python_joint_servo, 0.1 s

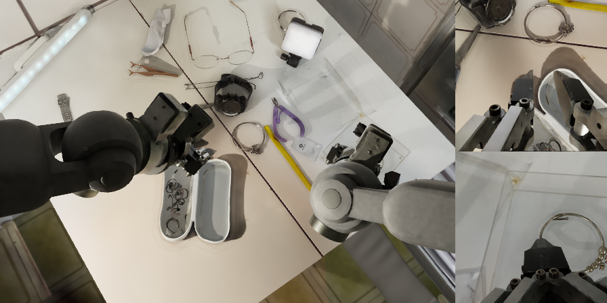R joints 40 39 -101 116 139 25 67, 507 -289 13, 55 -31 -78, -50 -87 -1, 3. L joints -36 -50 80 -112 -108 33 -25, 485 -4 74, 38 -43 -82, -74 -67 0, 21. Camera 159 -20 841, 38 -2 -92, 1 -100 3
right.servo_j([0.701, 0.674, -1.762, 2.025, 2.418, 0.432, 1.163])
right.gripper.move(0.003)
left.servo_j([-0.628, -0.879, 1.401, -1.962, -1.878, 0.580, -0.445])
left.gripper.move(0.021)

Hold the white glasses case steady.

right.gripper.move(0.000)
left.servo_j([-0.657, -0.837, 1.427, -1.972, -1.868, 0.618, -0.405])
left.gripper.move(0.022)
